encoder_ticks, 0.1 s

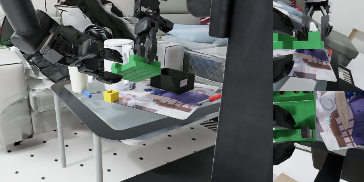R joints -76 -22 93 -105 118 -63 -35, 237 57 178, -45 32 -84, -89 -15 42, 30. L joints -56 61 -100 -80 -39 -54 22, 284 133 150, 1 -94 -35, -44 31 -84, 51. Camera -527 573 387, 80 -50 -33, -53 -85 0
1186,1797,3111,848,3393,1334,1653,30,1411,2745,914,1140,1610,1435,2296,51

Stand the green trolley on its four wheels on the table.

1186,1797,3111,848,3393,1334,1653,0,1417,2735,913,1136,1614,1447,2291,52
